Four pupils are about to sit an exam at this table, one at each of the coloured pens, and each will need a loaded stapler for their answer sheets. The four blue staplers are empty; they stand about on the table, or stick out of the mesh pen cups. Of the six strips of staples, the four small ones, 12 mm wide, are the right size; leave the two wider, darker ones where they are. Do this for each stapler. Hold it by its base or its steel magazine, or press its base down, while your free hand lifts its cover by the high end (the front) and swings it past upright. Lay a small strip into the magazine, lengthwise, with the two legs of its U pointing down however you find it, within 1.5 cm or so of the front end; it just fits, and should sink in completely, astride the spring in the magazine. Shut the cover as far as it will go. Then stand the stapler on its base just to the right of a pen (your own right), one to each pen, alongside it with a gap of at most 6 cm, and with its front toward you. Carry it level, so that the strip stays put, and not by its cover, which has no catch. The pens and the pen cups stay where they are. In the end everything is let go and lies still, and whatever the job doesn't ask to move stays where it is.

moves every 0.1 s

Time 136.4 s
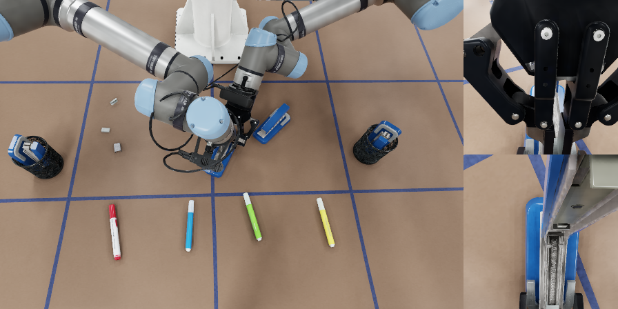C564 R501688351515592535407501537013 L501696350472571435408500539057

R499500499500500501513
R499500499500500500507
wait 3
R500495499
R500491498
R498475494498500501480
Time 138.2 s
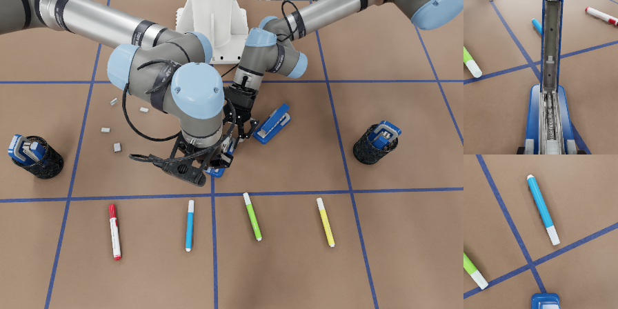C564 R487664316500600500407500538002 L501696350472571435408500539057

R476542442488500505500
R485545464493500503500
R492545481496500501491
R500528500498500500486
R507513516500500500486
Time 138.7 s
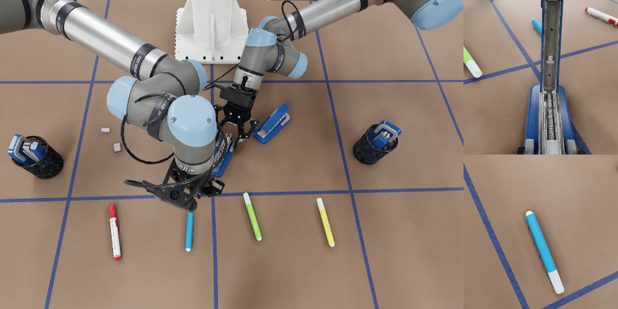C564 R482676305497600492407501538012 L501696350472571435408500539057

R513493533502500499486
R517478545503500499500
R520472553506500498500
R522470558508500497500
R523477561510500496500
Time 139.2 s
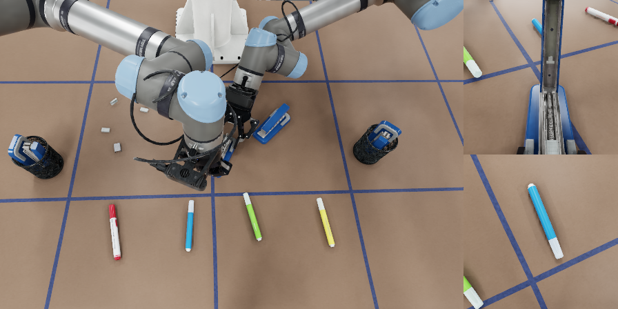C564 R488670317499600496407501538003 L501696350472571435408500539057

R523485562512500496496
R523496563513500495514
R524506563513500495500
R523518561513500495500
R522527559513500495500
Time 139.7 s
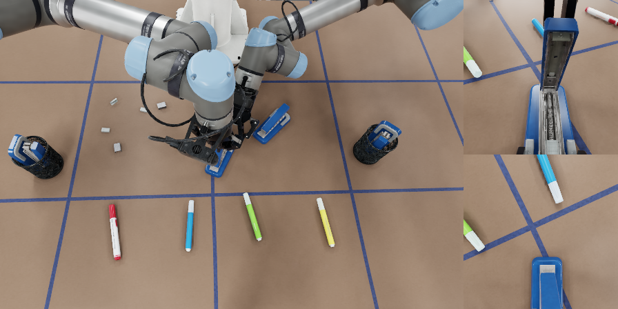C564 R495669335504600508407501538015 L501696350472571435408500539057

R520534552513500495491
R517539546513500495486
R513537537511500496486
R509533529509500497486
R506525520507500498500
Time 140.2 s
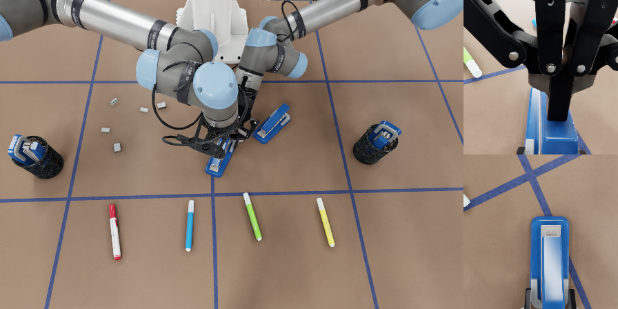C564 R500679348509598520407501538003 L501696350472571435408500539057

R503519514505500499500
R502513509503500499500
R501508506
R500505504
R500503503
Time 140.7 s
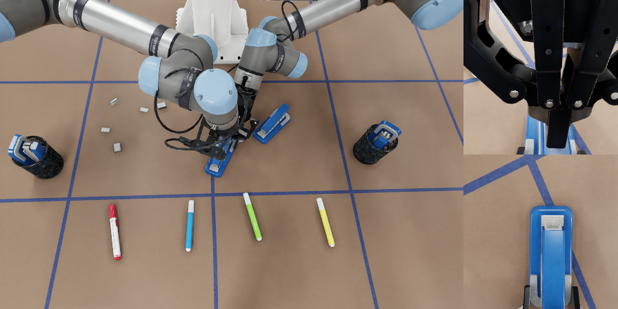C564 R501682350510597523407501538003 L501696350472571435408500539057

R499503502
R499503502
R499502502
R499502502
hold
hold
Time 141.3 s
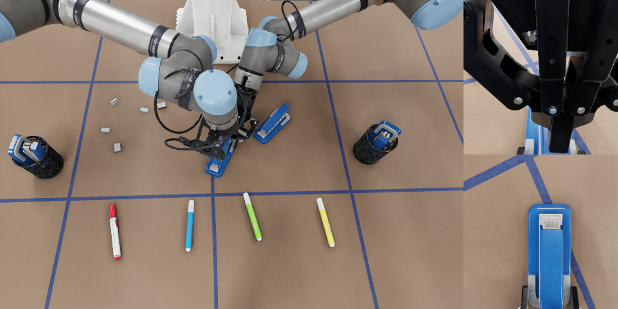C564 R501683351510597523407501538003 L501696350472571435408500539057

hold
hold
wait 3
R500497499 L501500500500500500519
R500495499 L501500500500500500519
R500492499500500500540 L501500500500500500519
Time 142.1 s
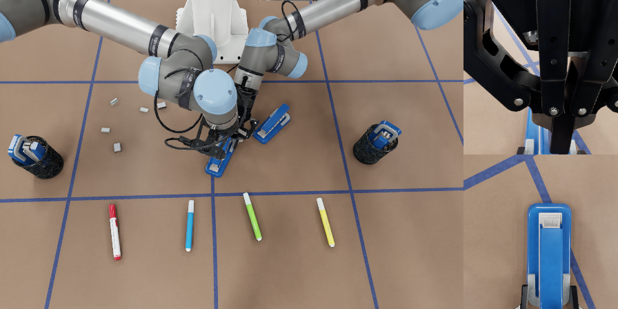C564 R501682351510597523407501538003 L501696350472571435408500539057

R500490499500500500540 L501500500500500500519
R499491496496500502540 L503496504500500500518
R498494493492500503540 L503491508
R496499489486500506540 L510480517
R495505487481500508540 L516470525500502500500
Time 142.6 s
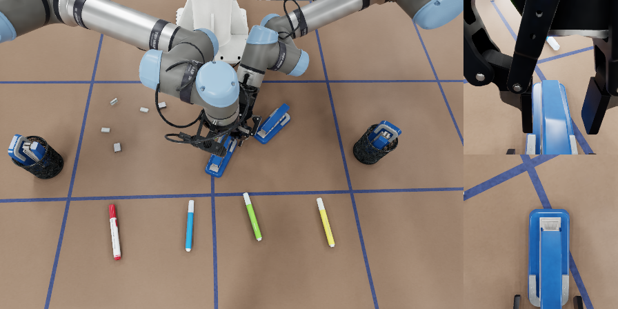C564 R501680349508598518407501538044 L503694352472571435408500539076

R495508487480500508538 L532463534500505500506
R495509488481501508538 L545459541500508500506
R496507491487501505527 L562463546499512500506
R497505495492500503513 L575468550499516500506
R498503497496500502500 L585479552500519500500
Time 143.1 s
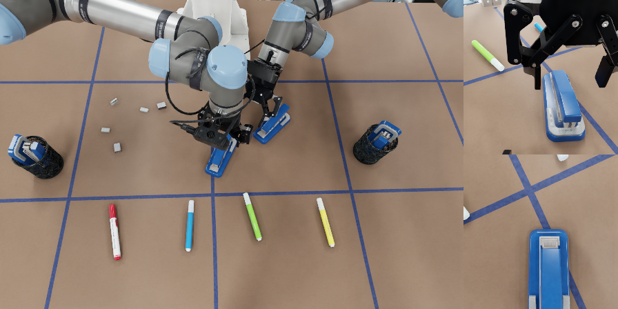C564 R499682346501600501407501538081 L518684365466571438412500548082

R499502499 L592489553500520500500
L589499550500519500500
L583506546500518500500
L566509536500515500500
L550509528500511500500
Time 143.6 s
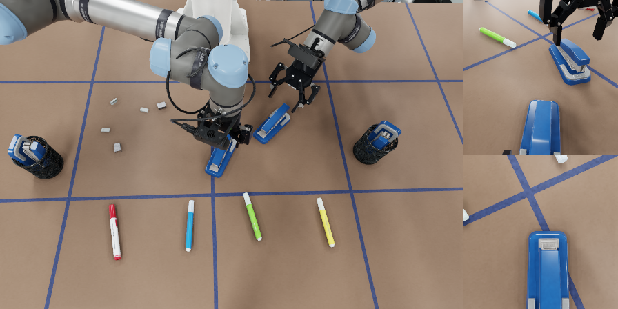C564 R499683346500600500407500538081 L543684379455571446423500563082

L532507518500507500500
L519505511500504500500
L510503505
L505501502
L502500501
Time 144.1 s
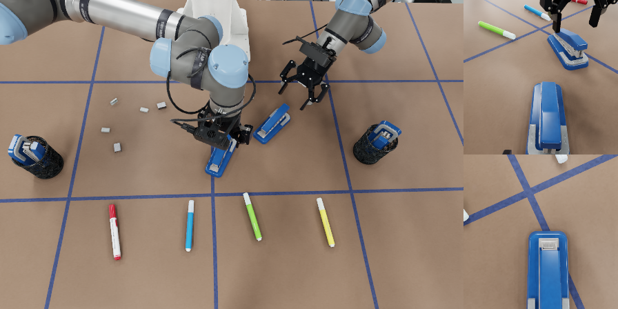C564 R499683346500600500407500538081 L549686382453571448426500567082

hold
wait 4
R500503499 L497503497
R499506498 L495507495
R498514495 L489515490
R497521493 L484522484
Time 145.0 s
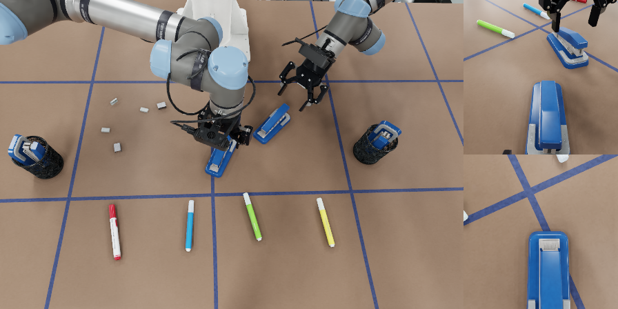C564 R499684346500600500407500538082 L549687382453571448426500567082

R496528490 L482526481
R495533489 L481527480
R496533489 L485522483
R496532489 L488516486
R497526492 L492510490500500500460
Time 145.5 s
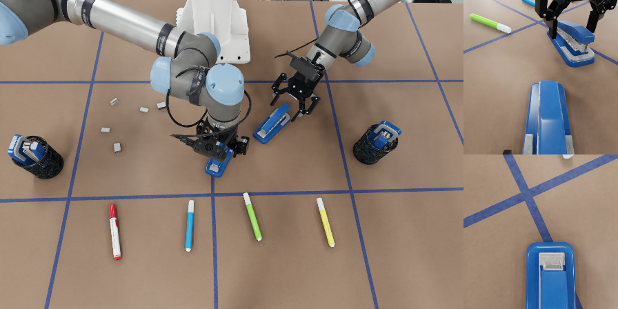C564 R498693343500600500407500538082 L544695377453571448426500567082

R498520494 L495506494500500500460
R499513497499500500460 L497503496499500500460
R499508498499500500460 L499501497
R500504500499500500460 L499500498499500500460
R500502500 L500500498500500500460
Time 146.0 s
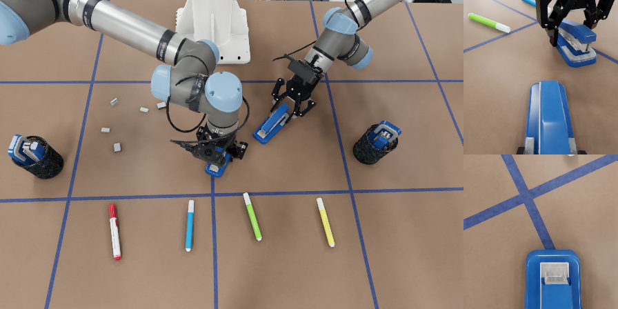C564 R497697341500600499407500538068 L543696376453571448426500567057

R500502500500500500460 L500500499500500500460
R499501500500500500460 L500500499500500500460
R499501500500500500460
R499501501500500501460
hold
hold
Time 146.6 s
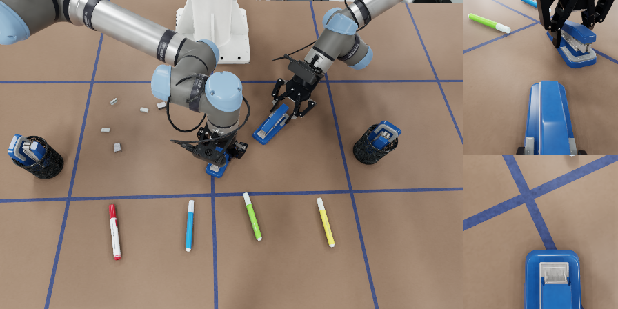C564 R498697341500600499407501538055 L543696375453571448426500567057

R499498501 L500496500
R499494501 L500492500
R491488496501499500490 L492486493500497500490
R483482492501497500490 L485481486500495500490
R465480480500494499490 L468481469500489501490
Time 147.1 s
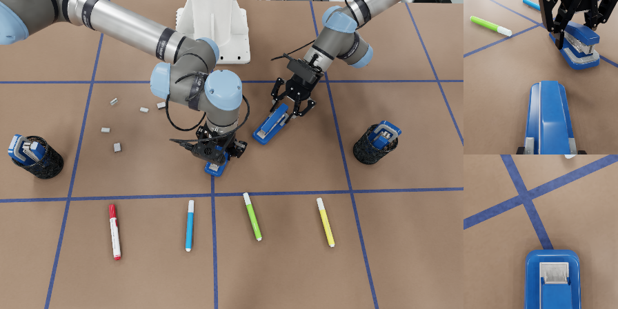C564 R496695341500600500407500537055 L542694374454571447425501566057

R447481469500491500490 L453482455500484501490
R430486459500488500490 L441488442500479501490
R417490452500485500490 L433494435500477500490
R407493447500483500490 L440503441500479500490
R401495444500482499490 L449509449500482500490
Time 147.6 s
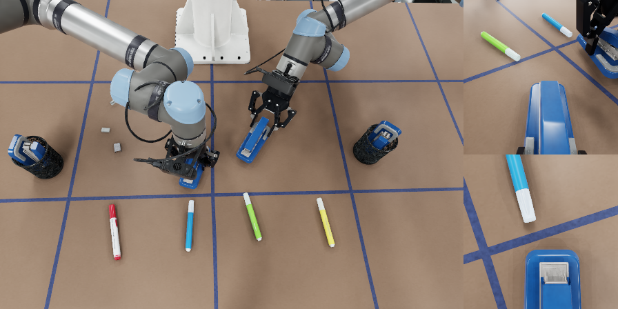C564 R475692329500600500403500524055 L525691358465571439413500550057

R399496443499482499490 L464513465499487500490
R398496443499482499490 L478515478499492500490
R399496443499482499490 L487512488500495500490
R399496443500482500490 L494509494
R399496443500482500490 L497505497
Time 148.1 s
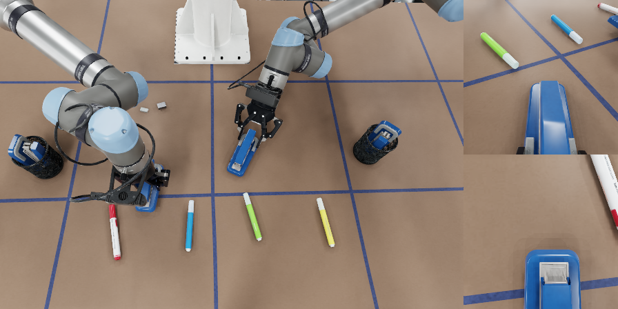C564 R446691312501600499400501505055 L518695351471571436409501542057

R398498443500482500490 L498503498
R402498441500483500490
R407498439500484500490
R425501437500487500490
R441503436500489500490
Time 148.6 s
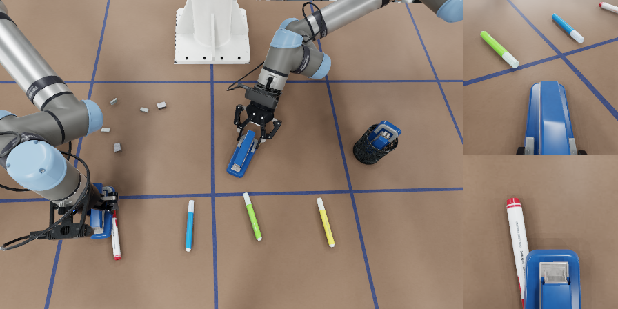C564 R418691295501600499401500488055 L518696351471571436409500542057

R463507442500493500490
R481510448500495499490
R491512463
R497513475
R499510485
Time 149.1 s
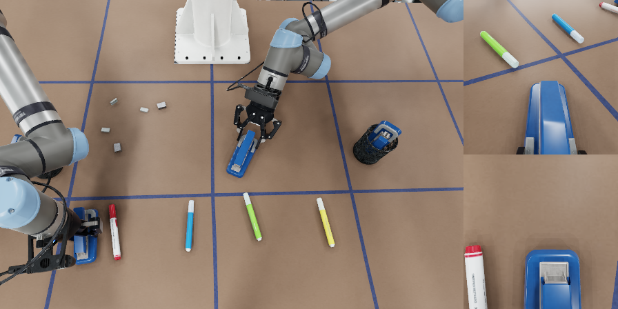C564 R411695282501600500401501483055 L518696351471571436409500541057

R499507491
R500503495
R500501497
R500499498
R500498498
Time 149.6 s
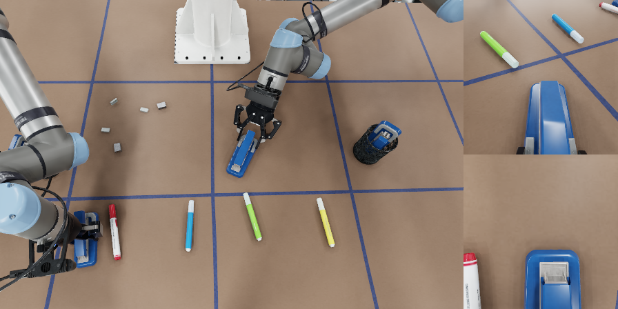C564 R411697280501600500402501483055 L518696351471571436409500541057

R500498498
R500498499
R500498499
hold
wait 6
R499501500500500500518
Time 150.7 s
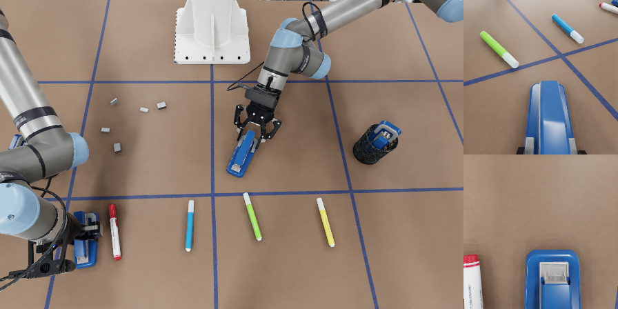C564 R411696280501600500402501483055 L518696351471571436409500542057

R499501500500500500518
R499500500500500500518
R499499500500500500518
R499490500500500500516
R499481500
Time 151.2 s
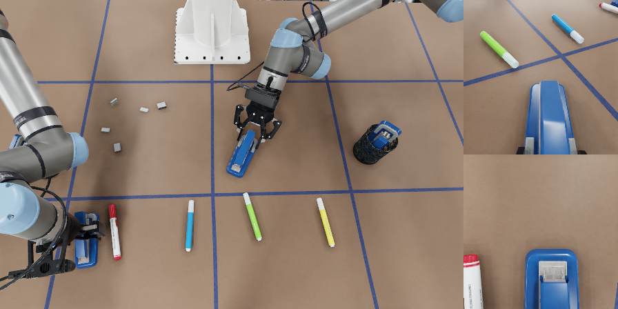C564 R411695280501600499402501483073 L518696351471571436409500542057

R503467503500501500500
R506455506
R522454516502504501472
R536456526504506501472
R556467539506510501472
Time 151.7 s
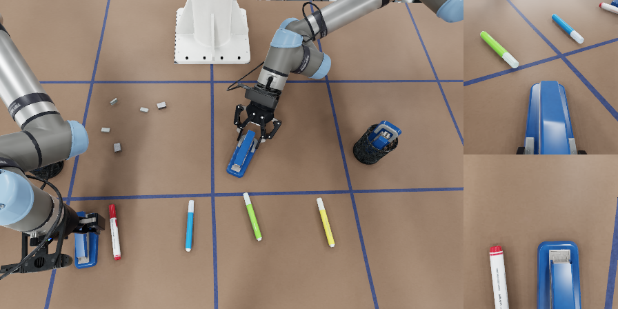C564 R415684283501600501401501485066 L518696351471571436409500542057

R572477550508512501490
R586486559509513501486
R595490563510514501500
R599492567511515501500
R602494569511516500500
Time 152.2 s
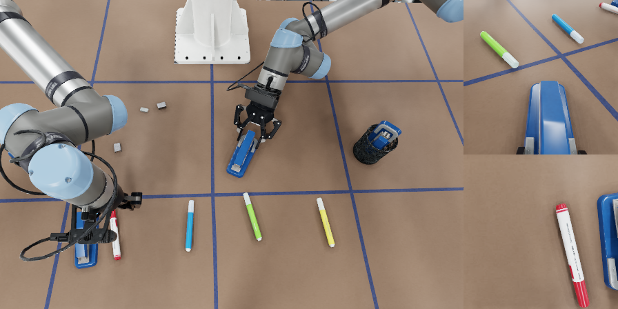C564 R440679299501600510400501500045 L518696351471571436409500541057

R604494570511516500500
R605494571511516499500
R604494571511516499500
R603494570511515499500
R602495570511515498500
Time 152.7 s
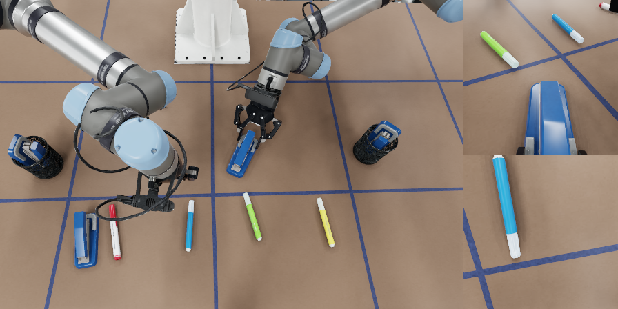C564 R468677317504598520401501515045 L518696351471571436409500541057

R601496569511515498500
R602495569511516498500
R603495570511516497500
R597495566510515497500
R591495562510514497500
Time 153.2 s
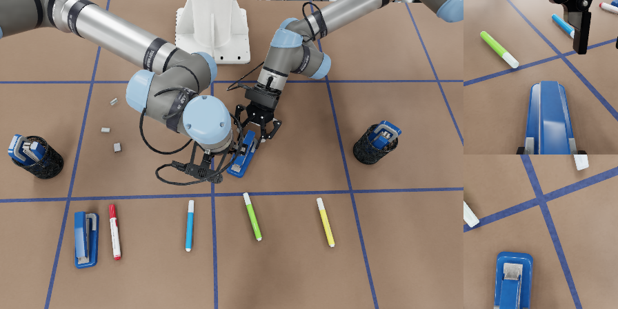C564 R501676339511595530405501532045 L518696351471571436409500541057

R572496549508511498500
R555497538506508498500
R536498525504505499500
R522499516502503499500
R512499509
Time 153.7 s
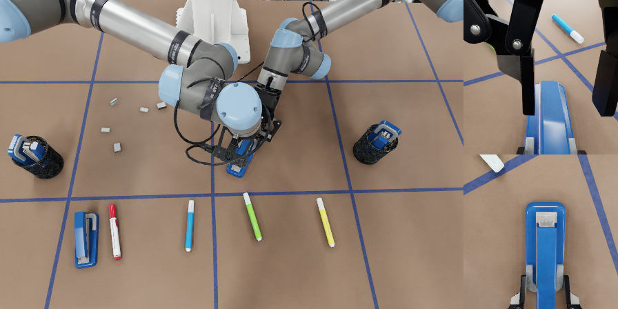C564 R516675349515593534408500540045 L518696351471571436409500541057

R507499506
R504499504
R503500503
R502499502
R502499502
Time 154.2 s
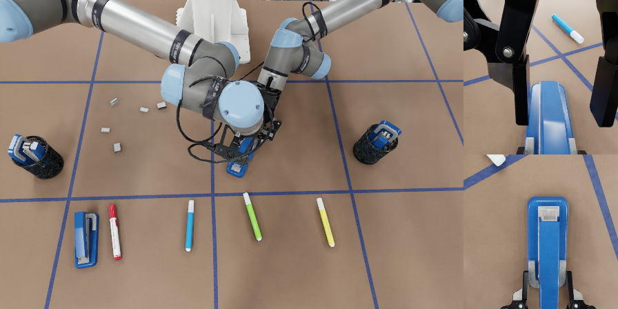C564 R517675350516593534409500541045 L518696351471571436409500541057

hold
hold
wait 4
R500508499498500502492
R500515500495500503492
R500527501491500504492
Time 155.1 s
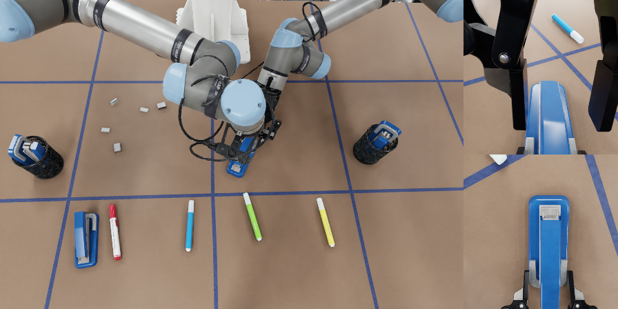C564 R517676351515593533409500541042 L518696351471571436409500541057

R500537501488500505490
R500535501490500504500
R499531501493500503500
R498522500496500502500
R498514500
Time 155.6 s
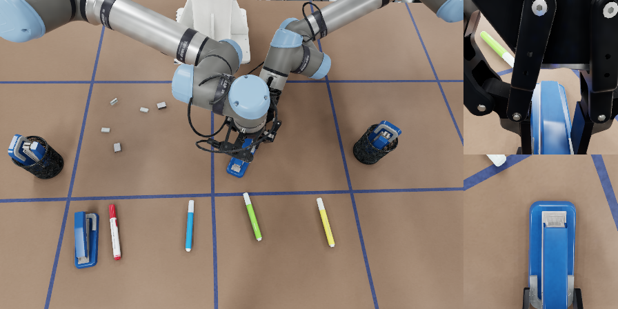C564 R518685351512596524408501540036 L518696351471571436409500541057

R498509500499500501464
R498505500500500501464
R498504500500500501464
R498502500
R499495498501500500475
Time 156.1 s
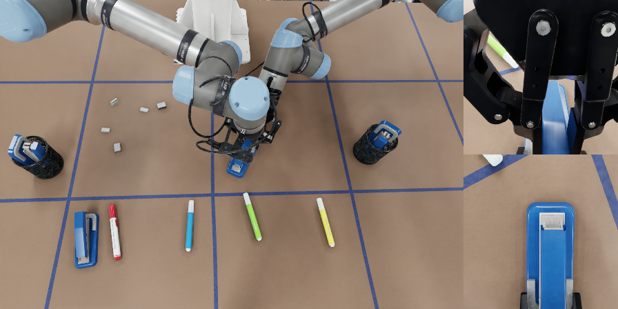C564 R518686351511596524408500540025 L518696351471571436409501541057

R498489497502500499475
R496480493503500499475
R495470488504500498490
R492465481505500497490
R490463476505500497490
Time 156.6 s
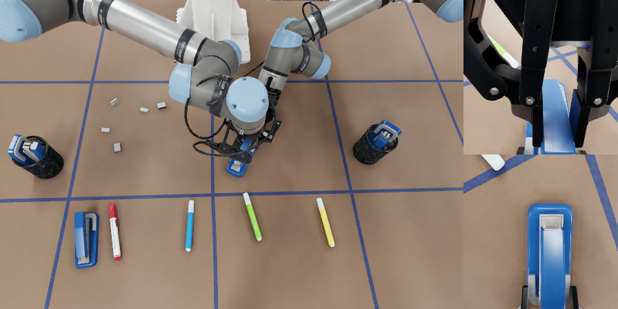C564 R517681350512595528408500540025 L517696351471571436409500542057

R487464470506501497490
R485467465506501497490
R484472462505501497490
R483477460505500498490
R483482459503500498490
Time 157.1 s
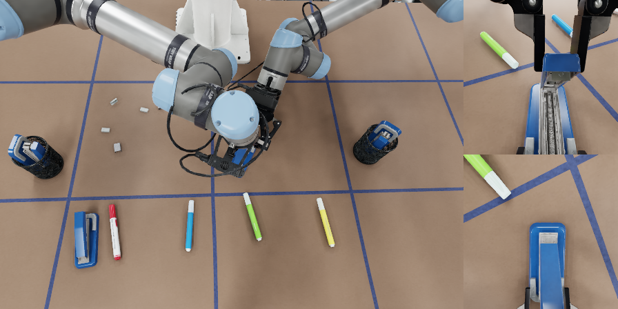C564 R513673342515593533408500540025 L517696351471571436409500541057

R482487458
R482493458
R481497459
R482502461
R483506463
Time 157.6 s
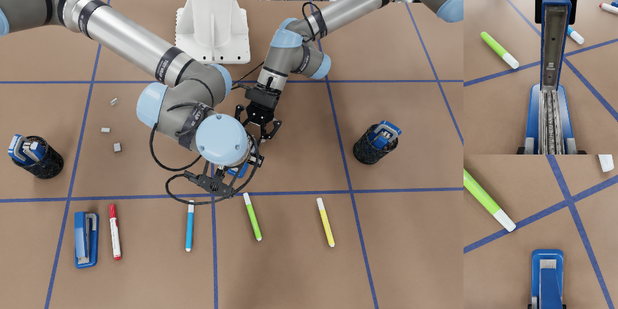C564 R508670329516592535408501540025 L518696351471571436409500541057

R484509466
R485512468
R487513472
R488514476
R491511483500500501525
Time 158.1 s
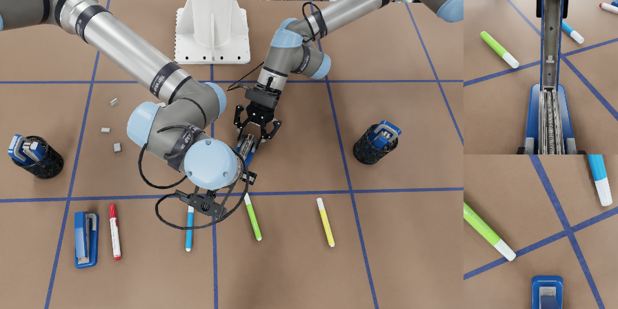C564 R504673320516593534408501540025 L518696351471571436409500541057

R494508489500500501525
R498490498500500500525
R501473505500500500525
R504458510500500500519
R504449512
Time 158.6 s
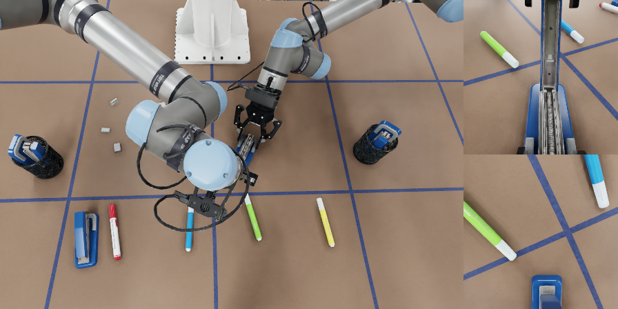C564 R504670320515593534408500540050 L518696351471571436409500541057

R497461513500504500500
R491475515500506500500
R475492523500515500500
R461505532500522500500
R445516545499531500500
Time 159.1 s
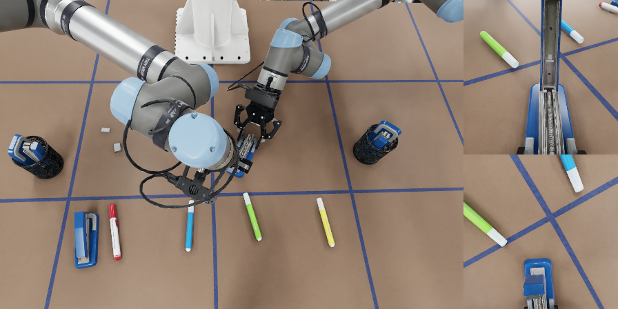C564 R500663326519593532413500549050 L518696351471571436409500542057

R433523557499538500500
R424527564499542500478
R418528569499545500478
R417527570500546500478
R417527570500546500490
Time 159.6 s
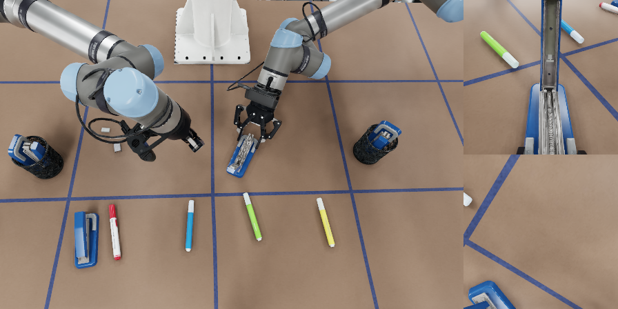C564 R477672344529593520442501581032 L518696351471571436409500541057

R417527570500547500491
R416527570500547501500
R415527570500548501500
R415527570500548501500
R421525565500545500500
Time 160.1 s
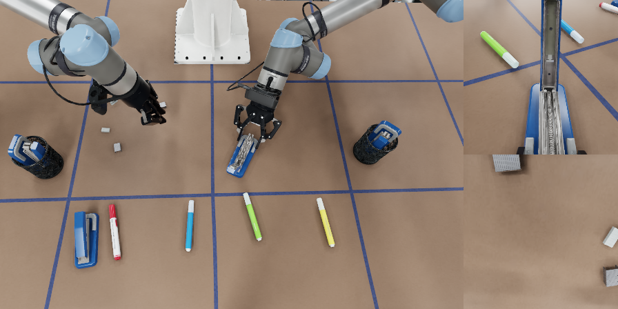C564 R452682365534594504487500599028 L518696351471571436409500541057

R427522560500541500500
R443517547500532500500
R456512536500525500500
R472507523500516500500
R483503514500509500500
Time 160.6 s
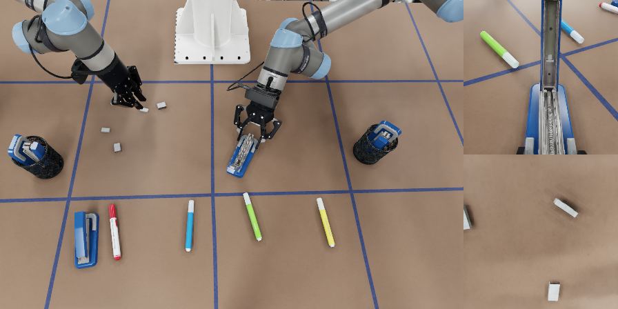C564 R436688379533594493520500598028 L518696351471571436409500541057

R491501507500505500500
R496499503
R498499501
hold
hold
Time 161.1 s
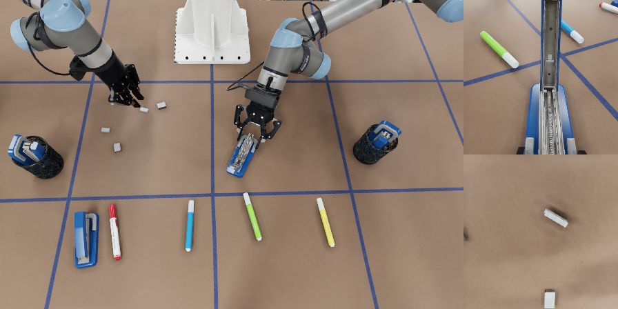C564 R434688380533594492523500597028 L518696351471571436409500541057

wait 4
R502504500
R503507499
R505515498500501500500
R507522498
R508523498
R508522498
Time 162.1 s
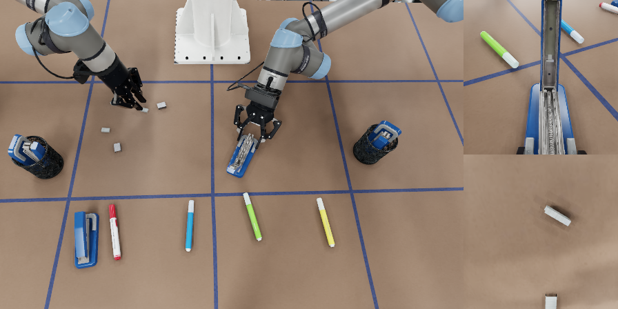C564 R435691380533594492523500597028 L518696351471571436409500541057

R506518498
R504514499
R503509499
R502506500
R501503500500501500472
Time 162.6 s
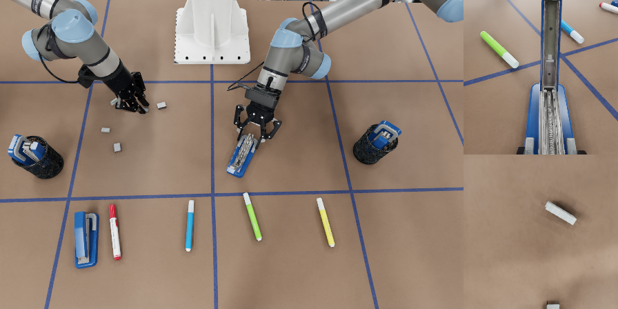C564 R437695379533594492524500597028 L518696351471571436409500541057

R501502500500501500472
R500502500500501500472
hold
R500501500500500500486
R500501500500500500490
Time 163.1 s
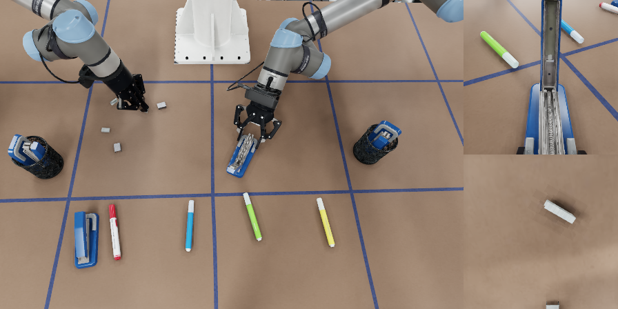C564 R437696379534594491525500597010 L518696351471571436409500542057

R500501500500500500490
R499501500500500500490
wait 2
R499497501
R499494501
R508487497499495501490
R517479494498491500490
R539476486496480500490
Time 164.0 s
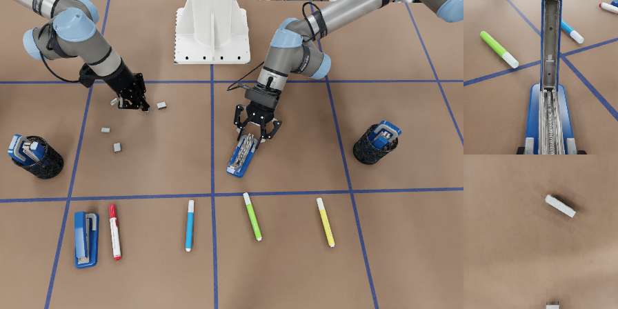C564 R439694379533594492521501598010 L518696351471571436409500542057

R558474478493470500490
R579476471491460499490
R594479466489452498490
R604482462489447497490
R609483460488445496490
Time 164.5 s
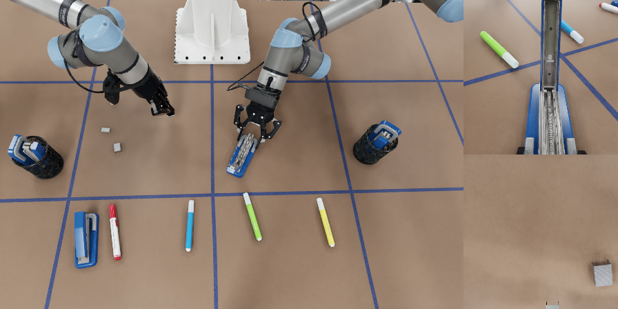C564 R463687371537593498480510598010 L518696351471571436409500542057

R613483458489443494490
R616482458489441492490
R615483458491442491490
R614483459492442490490
R601489463493449490490
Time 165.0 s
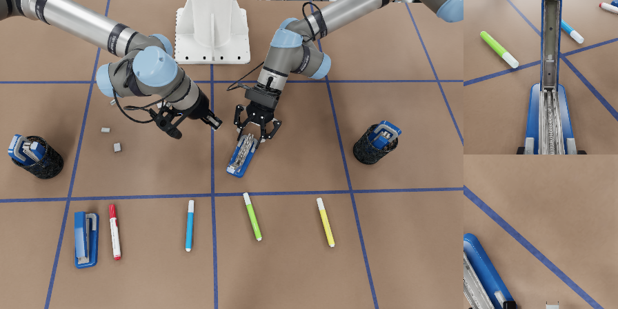C564 R497684359541590512430522568010 L518696351471571436409500542057

R588494468495455491490
R564501476496467493490
R544507483498477495490
R526508489499486497490
R514507493499493498490
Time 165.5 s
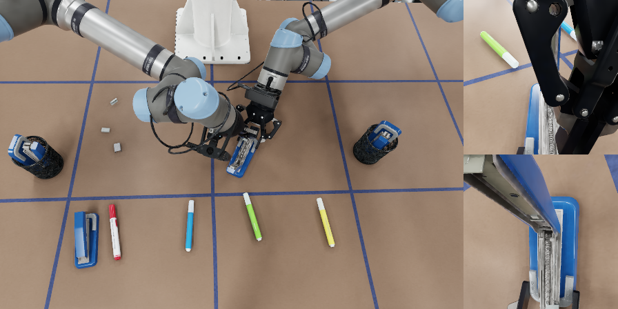C564 R516685352541588523413529540010 L518696351471571436409500542057

R507504495499496499490
R503502496
R502500497
R501499498
R500499498
